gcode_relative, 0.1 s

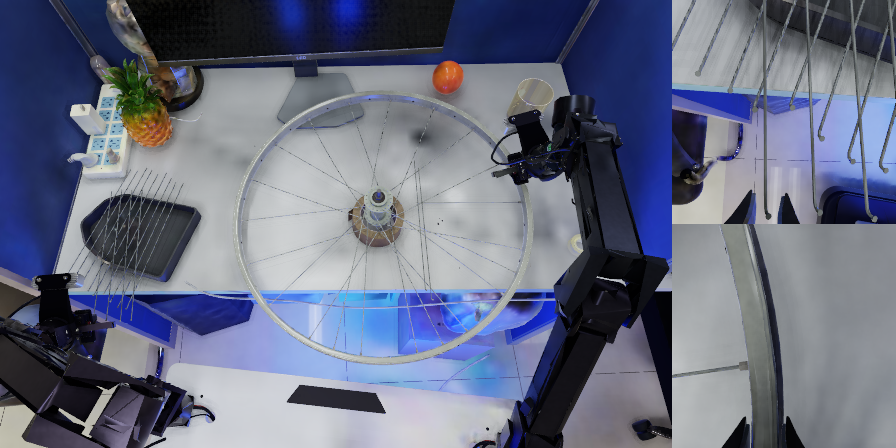R 520 -312 91, 35 16 -92, 39 -92 -1, 13. L 141 493 61, 49 7 -87, 18 -98 2, 11. Camera 12 -14 886, 40 7 -91, 11 -99 -2

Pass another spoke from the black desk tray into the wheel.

T1 G91 G1 X0.0 Y0.0 Z0.0 A0.0 B0.0 C0.0 S0.0
T2 G91 G1 X0.6 Y0.7 Z-1.2 A0.0 B0.0 C0.0 S10.5
